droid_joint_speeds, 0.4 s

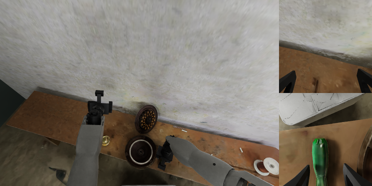R joints -15 -24 61 64 60 30 57, 325 -87 41, -26 13 -96, 39 92 1, 49. L joints -6 8 1 -96 0 39 0, 595 294 333, 78 9 -62, 1 -99 -13, 89. Torso joints -194. Base. Camera 162 59 1063, 57 0 -82, 0 -100 -1

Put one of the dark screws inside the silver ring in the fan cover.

[0.15, -0.46, -0.11, 0.67, -0.03, -0.13, 0.13, 0.45, 0.00, 0.00, 0.00, 0.00, 0.00, 0.00, 0.00, 0.01, 0.000, 0.000, 0.000, 0.000]
